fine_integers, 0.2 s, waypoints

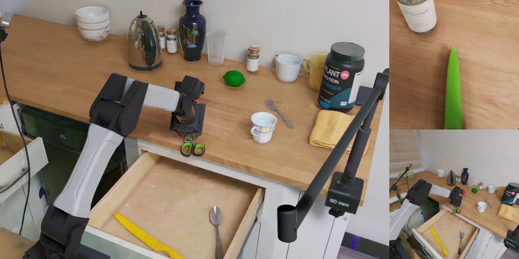R 582 -27 27, 66 19 -73, 27 -96 -1, 52. Camera -402 -511 842, 73 34 -59, 43 -90 0
58202,-2655,2741,-27979,-3711,-11031,5231

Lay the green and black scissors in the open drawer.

58665,-2406,1805,-28007,-3767,-11123,5233
